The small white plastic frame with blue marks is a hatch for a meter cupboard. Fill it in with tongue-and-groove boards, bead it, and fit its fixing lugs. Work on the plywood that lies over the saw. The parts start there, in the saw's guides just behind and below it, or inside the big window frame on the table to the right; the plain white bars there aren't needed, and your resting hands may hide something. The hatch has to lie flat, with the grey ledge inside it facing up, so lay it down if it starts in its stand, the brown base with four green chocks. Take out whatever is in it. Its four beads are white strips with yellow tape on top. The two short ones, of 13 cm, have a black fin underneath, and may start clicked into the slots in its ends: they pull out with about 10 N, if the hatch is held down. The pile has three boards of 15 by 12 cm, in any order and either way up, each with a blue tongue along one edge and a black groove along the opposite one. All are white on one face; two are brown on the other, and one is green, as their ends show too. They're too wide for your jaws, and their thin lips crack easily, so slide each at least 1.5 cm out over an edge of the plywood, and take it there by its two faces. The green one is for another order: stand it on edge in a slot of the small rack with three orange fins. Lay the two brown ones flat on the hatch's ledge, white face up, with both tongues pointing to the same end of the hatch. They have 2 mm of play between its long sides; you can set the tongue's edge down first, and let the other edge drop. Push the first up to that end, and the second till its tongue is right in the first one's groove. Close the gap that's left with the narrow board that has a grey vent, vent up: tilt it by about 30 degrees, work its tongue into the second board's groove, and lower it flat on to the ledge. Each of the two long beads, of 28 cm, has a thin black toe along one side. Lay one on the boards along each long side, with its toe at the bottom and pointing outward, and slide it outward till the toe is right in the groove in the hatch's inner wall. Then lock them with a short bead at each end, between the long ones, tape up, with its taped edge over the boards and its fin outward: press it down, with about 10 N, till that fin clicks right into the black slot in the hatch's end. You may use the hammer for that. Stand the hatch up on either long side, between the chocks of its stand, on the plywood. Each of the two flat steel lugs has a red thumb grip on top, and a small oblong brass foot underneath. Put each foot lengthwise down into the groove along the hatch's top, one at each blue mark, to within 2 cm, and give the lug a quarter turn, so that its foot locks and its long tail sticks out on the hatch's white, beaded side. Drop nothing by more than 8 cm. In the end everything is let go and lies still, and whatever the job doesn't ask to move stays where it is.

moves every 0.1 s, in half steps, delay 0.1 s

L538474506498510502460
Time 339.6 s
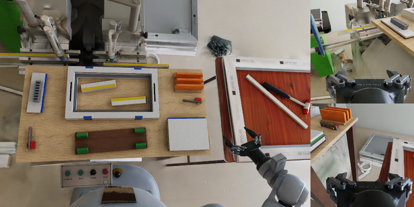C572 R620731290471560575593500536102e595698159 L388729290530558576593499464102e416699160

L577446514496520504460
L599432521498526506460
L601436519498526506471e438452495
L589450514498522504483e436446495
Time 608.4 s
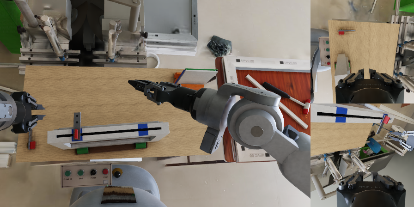C572 R510641303428554542432435466021e633592212 L452668287514596524488478597014e402570189

L474534497496462498500e540478492
L474532495496462498500e556466495
L472536491494462500500
L473538489492462498500
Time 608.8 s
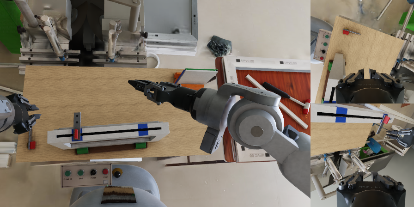C572 R510641303428554542432435466021e633592212 L447674288509596526461480590014e409566189

L477538489490462498500e571460523
L477538489490462500500e587454528
L474540491488462503500
L477542489488462501500
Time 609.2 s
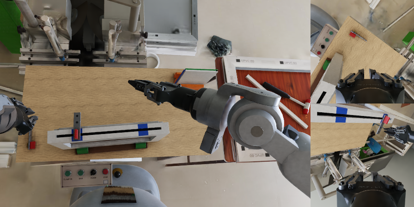C572 R510641303428554542432435466021e633592212 L443681287504598522437485576014e421559193

L478540493488462503500
L478540493488464503500
L478540497490464500500
L478540501492462500500
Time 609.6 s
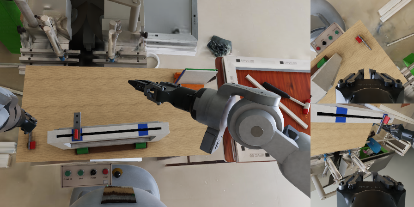C572 R510641303428554542432435466021e633592212 L440689285499599514418491557014e429555204

L476540503494462500500e501496562
L476540503494462500500e479504559
L480542499494462496500
L478542495492462496500
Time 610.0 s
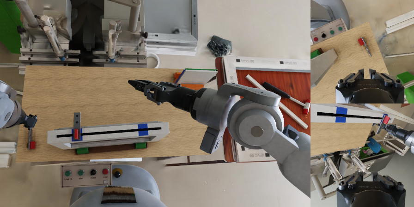C572 R510641303428554542432435466021e633592212 L436696286496599510406493534014e430554215

L475538489492466496500e468512544
L477530489494472498500e445518529
L487526487494476496500
L492514492496488498500
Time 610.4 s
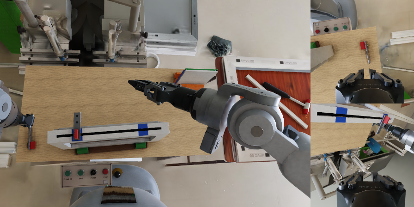C572 R510641303428554542432435466021e633592212 L432703285497600504401497511014e426556224

L490512494498490498500e464512506
L490514494498488498500e456516506
L494514492496488498500
L494510494496490498500
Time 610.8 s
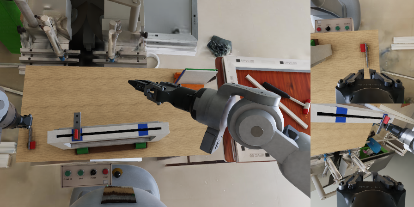C572 R510641303428554542432435466021e633592212 L430706283499600501400499500014e420558226

L492510494498492498500e476510505
L492510494498492500500e470512501
L496510494498492498500
L498508496498492498500
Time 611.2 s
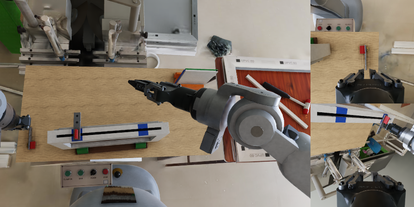C572 R510641303428554542432435466021e633592212 L429708282499600500400499494014e417559227

L496506496
L494504498e490504500
L496502498e490504498
hold
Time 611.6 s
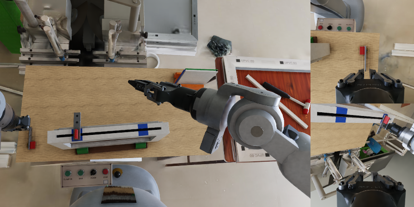C572 R510641303428554542432435466021e633592212 L428709281500600499400500491014e415560228

hold
hold
L502516500
L502528498
L504532492
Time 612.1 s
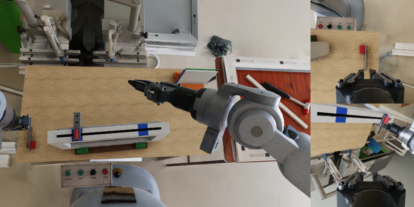C572 R510641303428554542432435466021e633592212 L428710282500600500400500491014e414561229

L504526494e463522520
L502522496e457526512
L504518496
L502512496
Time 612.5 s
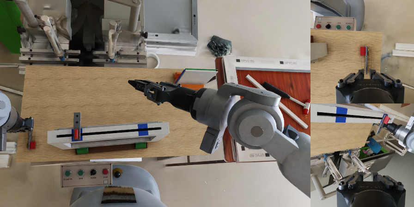C572 R510641303428554542432435466021e633592212 L429716281500600499400500491014e408565233

L502510496
L500512498e470518503
L500512496e464524504
L504512498
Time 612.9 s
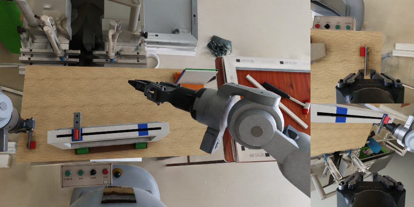C572 R510641303428554542432435466021e633592212 L429718281500600499400500491014e405567234

L502510498
L500508498498500500485
L500504498500500500485e486510501
L498502498500498500493e486508497
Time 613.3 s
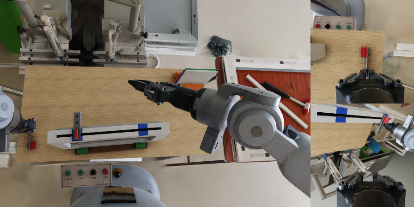C572 R510641303428554542432435466021e633592212 L429719281500600499400500491005e403569235

hold
hold
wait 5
R502498500488504503500 L502472502
R502496502478510503500 L504442504
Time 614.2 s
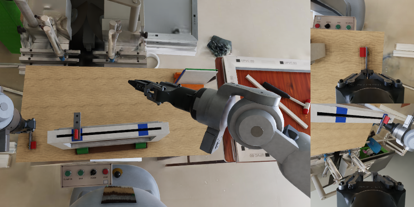C572 R510641302427555542432434467021e632591212 L430718281501600498400500490004e401569234

R504494508478512501500 L503432514504500500497e505484434
R506496508480510501507 L517442529508498494497e489496446
R506496508480510501507e489486513 L534448540512496489497
R506496508478510501505e491488514 L538448546512494489497
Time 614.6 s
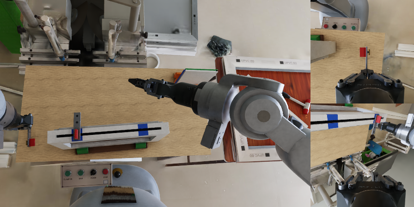C572 R510640303429560538431429484024e629586213 L433707283504600501401504488004e402567224

R500494504486506501500 L524466531508498494497e487506483
R502496506486506501500 L521464529508498494497e477514479
R502496504480508503500 L533454530510494490497
R504496508478510503500 L536444542514494489497
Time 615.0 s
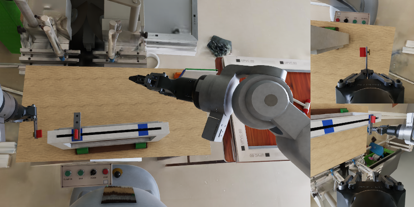C572 R511639303430563534432427495027e627584214 L438700288510599505402510485004e400567220

R504498506486508501500e499500514 L521464527510496494497e483512481
R504500506486508499507e503504518 L519458523510496494497e475518475
R500494502480508503507 L531444523512494489497
R502494508480510503505 L533434528514494491497
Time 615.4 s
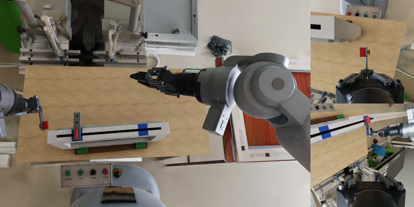C572 R511639304431567528433426512031e625582217 L445690294517598513404520481004e397569214

R504496506488506501500 L517458519508496496497e481516481
R504498506486506501500 L515454513508496496497e469526475
R504498504478510503500e499500522 L527440511512494489497
R506498508478512501500e499502528 L529426517516494491497
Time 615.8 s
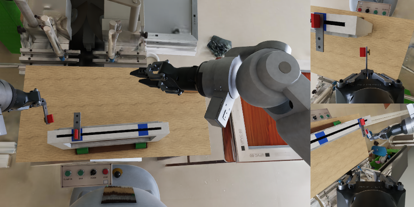C572 R512638304432569524435428525034e623580219 L450680297522595520406526478004e394572208

R500496506486506503500 L514454509508496496497e481520477
R500494506486506503506 L516456507508498496497e469530483
R502496502480508501506 L532442506512496489497
R504496508478510501500 L536430508514496489497
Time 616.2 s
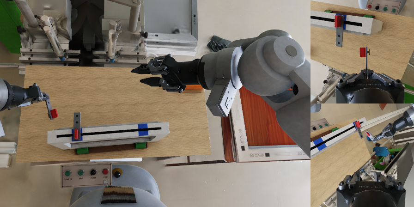C572 R512637304432571518439431538037e623580223 L455669298527593527409533477004e391575202

R504500508486508501500e497500516 L520458505508498496497e481522489
R504500508486508501500e501504518 L529466515508500494497e471526513
R502494502480508503500 L553462521509502486497
R502494506478510503500 L557458525509502486497
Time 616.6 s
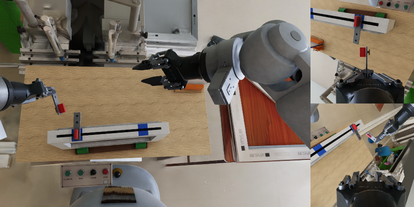C572 R513636305432572513442436550039e621579226 L462660300533589533412541478004e388579200

R502498506486506501500 L535474516506502492497
R504500506486506501500 L535482520506502492497e483512531
R504498504480510501500 L551480530507502488497e482512545
R504498506478512501500 L564478533507504486497
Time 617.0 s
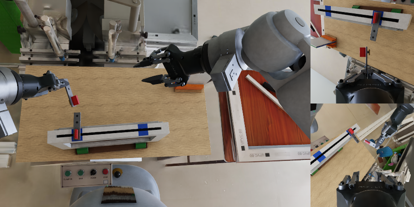C572 R513635306431572508445441559039e620578229 L469656304539585536415548480004e387579203

R502498506486506501500e499504516 L541484522506502492497
R504498506486506501500e501506520 L539486522506502494497
R502494504480508503500 L555480527507502488497e502498540
R502494506478510503500 L562480531507502486497e500500548
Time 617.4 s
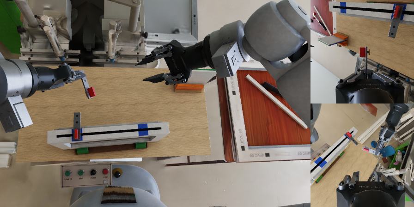C572 R514635306431572503450449570039e619578232 L480652309547579539419556483004e387578210

R500498506486508501500 L541486520504502492497
R502500504486506501500 L537484516504502494497
R502500502484506503500 L543480520506502490497
R504500506486508501500 L541482518506502492497e503498530
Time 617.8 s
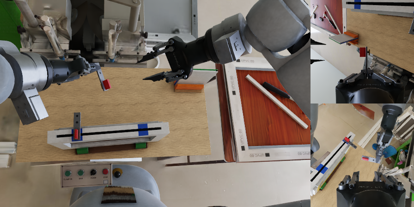C572 R514634307429571497455459579039e617578235 L491648314554573541424564487004e388577217

R504500504488506501500 L533486514504502494497
R502500502490504500500e501506512 L531486511504502494497
R502502504492504500500 L523490511
R494502500492504502500 L512494505
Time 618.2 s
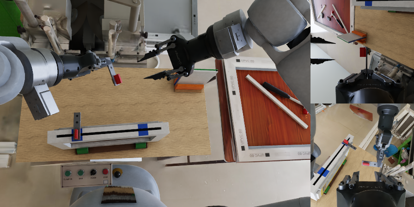C572 R515634307429570494459465584039e617578237 L497646317558569543427568489004e389577221

R490506498490504500500 L504496502
R490510498490504500500
R490510500492502500500
R490508500494502500500
